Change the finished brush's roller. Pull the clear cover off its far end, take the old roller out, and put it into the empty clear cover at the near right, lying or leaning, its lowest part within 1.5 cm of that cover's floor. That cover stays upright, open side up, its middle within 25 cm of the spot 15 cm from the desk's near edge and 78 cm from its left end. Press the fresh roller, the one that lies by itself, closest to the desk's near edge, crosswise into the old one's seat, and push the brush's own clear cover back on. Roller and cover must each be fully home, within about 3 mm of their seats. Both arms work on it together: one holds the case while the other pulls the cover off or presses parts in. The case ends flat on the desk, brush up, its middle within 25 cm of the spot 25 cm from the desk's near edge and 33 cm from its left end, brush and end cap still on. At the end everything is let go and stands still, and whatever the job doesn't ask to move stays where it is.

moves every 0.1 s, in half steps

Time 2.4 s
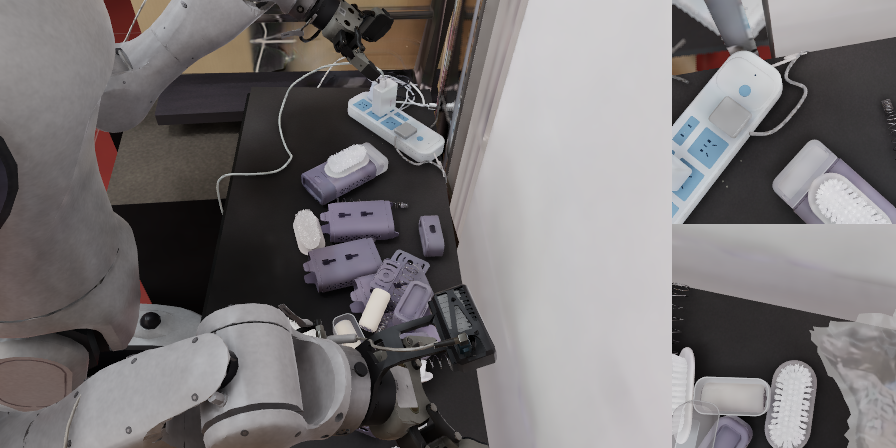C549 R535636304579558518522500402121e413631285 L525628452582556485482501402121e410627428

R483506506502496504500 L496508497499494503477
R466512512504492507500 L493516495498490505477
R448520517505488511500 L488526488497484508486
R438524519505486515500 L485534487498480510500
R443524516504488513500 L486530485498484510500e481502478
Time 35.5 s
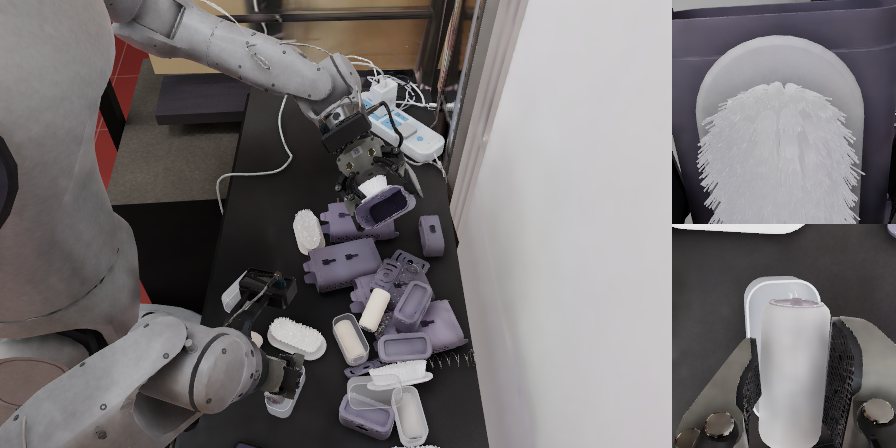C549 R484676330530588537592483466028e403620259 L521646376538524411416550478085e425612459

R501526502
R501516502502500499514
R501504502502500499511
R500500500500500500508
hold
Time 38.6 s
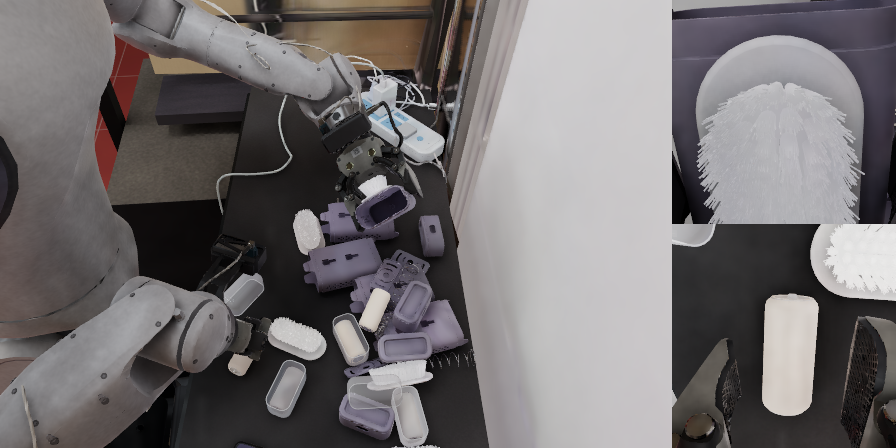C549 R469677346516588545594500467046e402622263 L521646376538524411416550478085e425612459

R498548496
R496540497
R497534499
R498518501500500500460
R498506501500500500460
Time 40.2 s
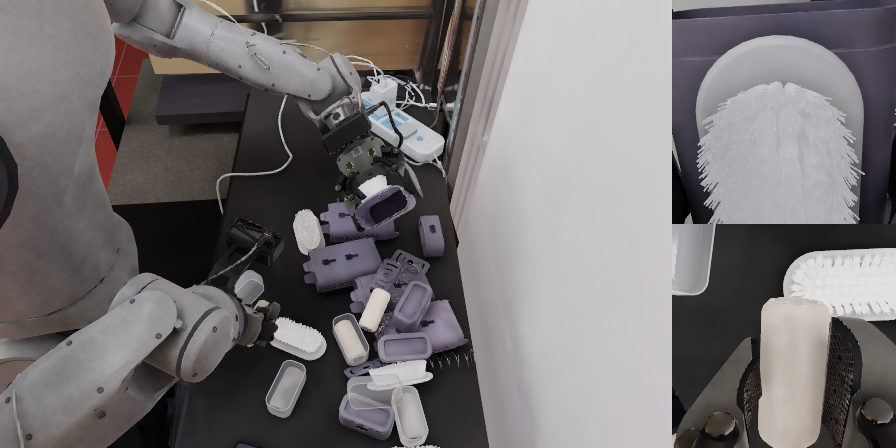C549 R475665348521580556589507456027e401623264 L521646376538524411416550478085e425612459

R537458508528526502490e484498503
R540456509528526502490e487500509
R543454510527526500490
R548448512527526500490
R549444514530524501490
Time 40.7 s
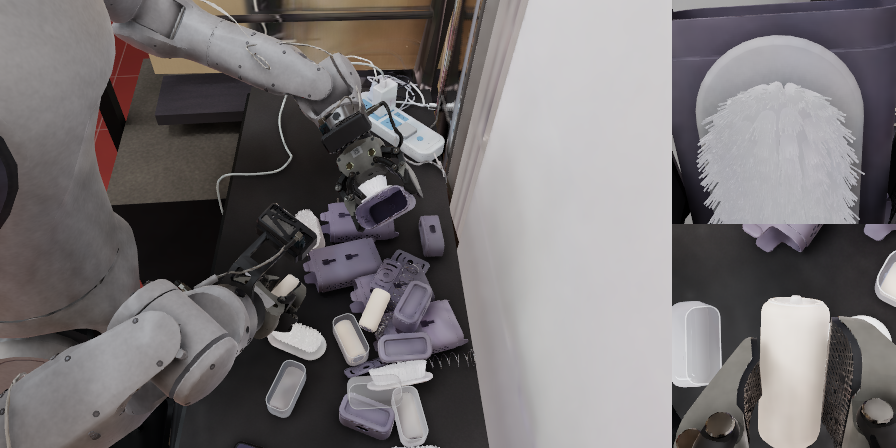C549 R486653352534565568577522440027e398624268 L521646376538524411416550478085e425612459

R559438516530526501490
R565434515528526502490
R572428520529526499490
R578426522529526499490
R570438528524520499490
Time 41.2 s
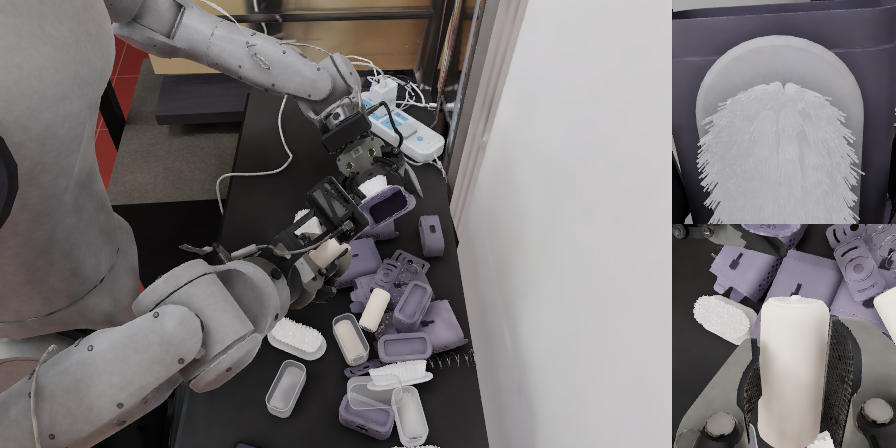C549 R502636357549548573562539432027e402629280 L521646376538524411416550478085e425612459

R559454529518514500490
R547466528513510500490
R537472522509508500490
R529480519506506499490
R525486519
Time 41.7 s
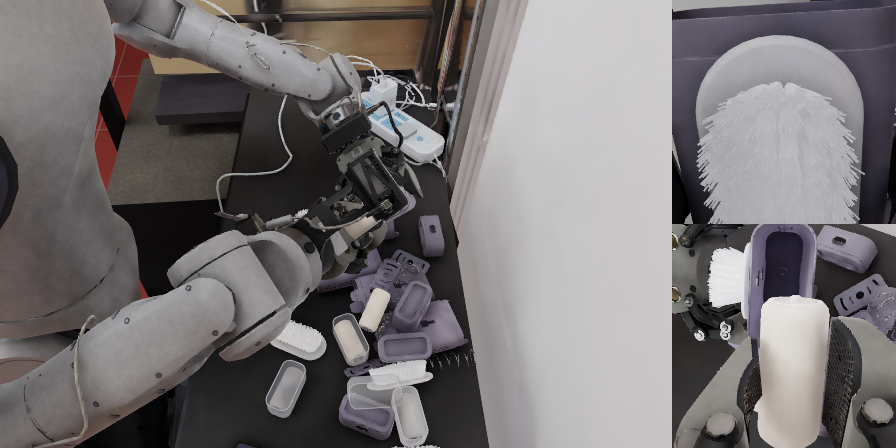C549 R513629363555541573557546431027e410632289 L521646376538524411416550478085e425612459

R521490516504502500490
R517490512
R513492509
R513494509503502501490
R512494507
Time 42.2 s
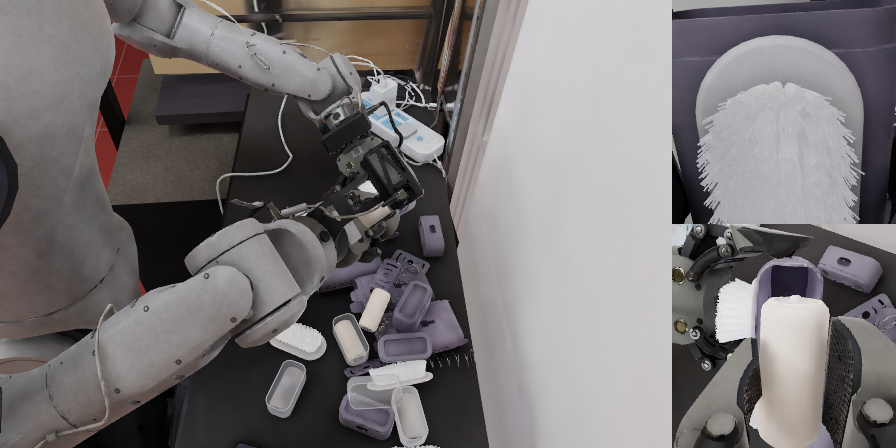C549 R516627365556539573556548432027e414632292 L521646376538524411416550478084e425612459

R511494508502502499490
R511494508
R505498506
hold
hold
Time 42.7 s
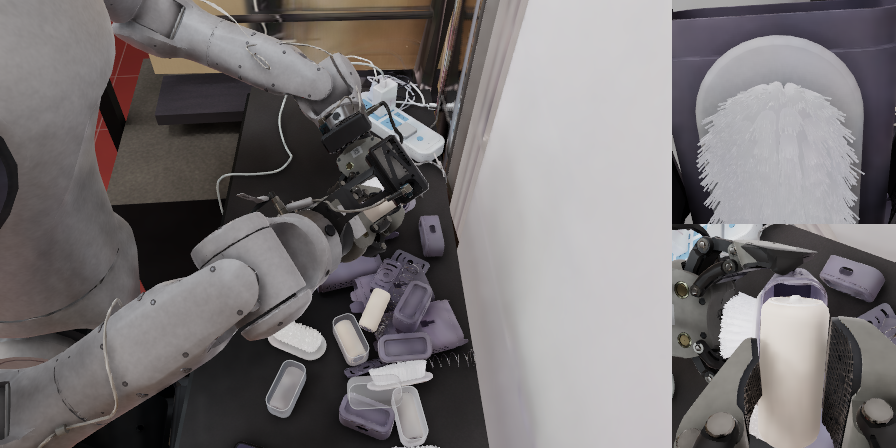C549 R518627367556539573555548432027e415632293 L521646376538524411416550478084e425612459

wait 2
R503508505502502499490
R502516513
R499522516
R502518517
R503516514
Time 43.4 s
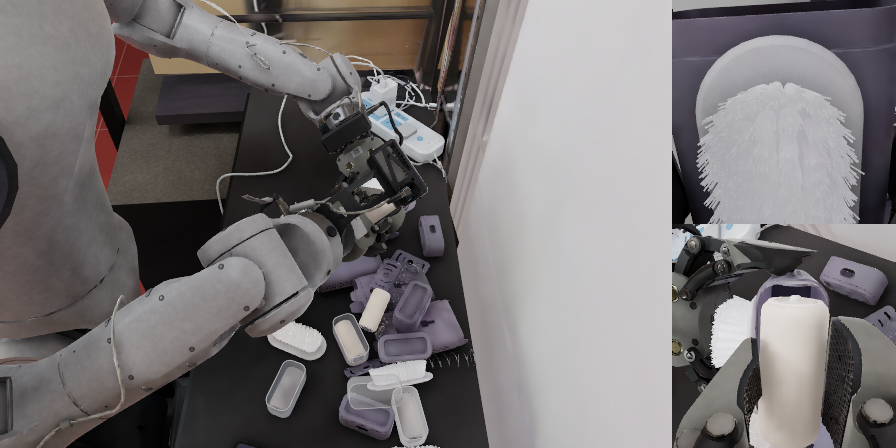C549 R519630370557538573555548431027e414632294 L521646376538524411416550478084e425612459

R502512513
R503510510
R503512510
R500512509
R500510509 L499496498
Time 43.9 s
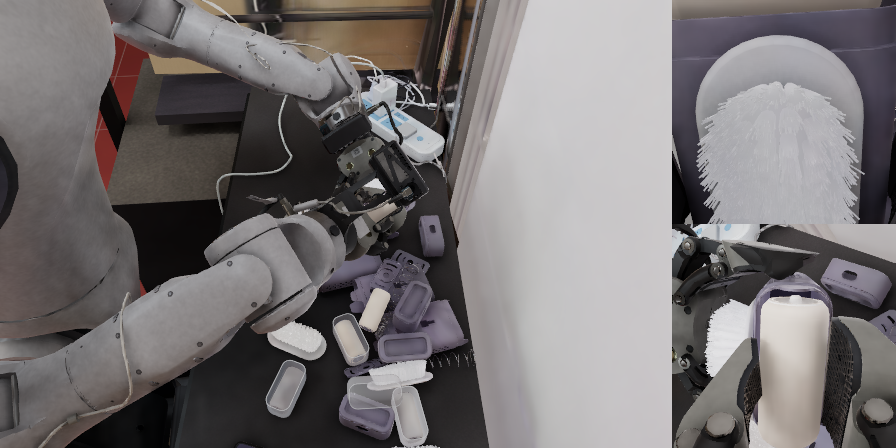C549 R520633372558538573555548431027e415632295 L521646376538525411416550478084e425612459

R499508507 L499496498
R498506505
R498502501 L498498496
R497500499 L498498496
hold
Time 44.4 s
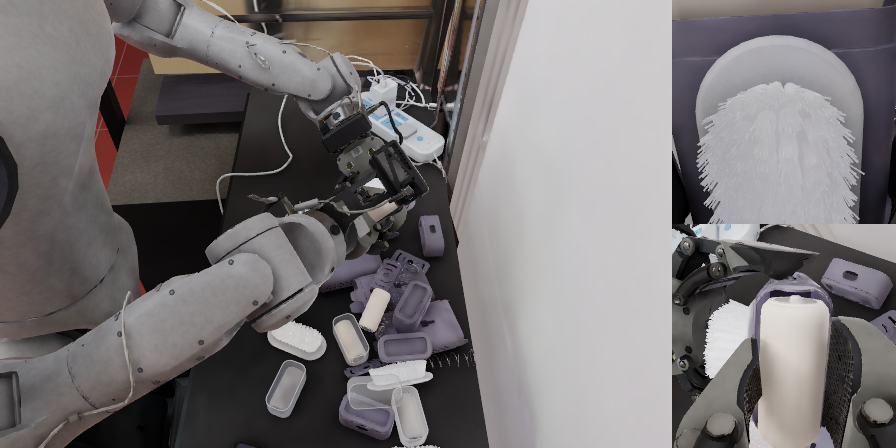C549 R520633372558538572555548431027e415632296 L521646377538525411416550478084e425612459

hold
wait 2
R496498497500500500521
R497496495500500500521
R498498496500500500517
R501498497 L504506507
